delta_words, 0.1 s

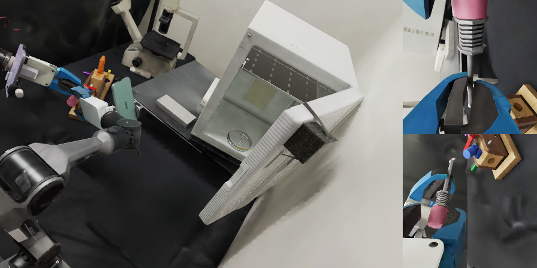R -168 639 679, -53 47 71, 43 86 -26, 51. L -182 671 772, 94 32 13, -27 92 -29, 5. Camera 867, 26 66 71, 93 -37 0

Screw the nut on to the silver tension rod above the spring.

R left 4 near 2 tipleft 4 open 1 L up 4 away 1 tipaway 3 tipright 1 close 5
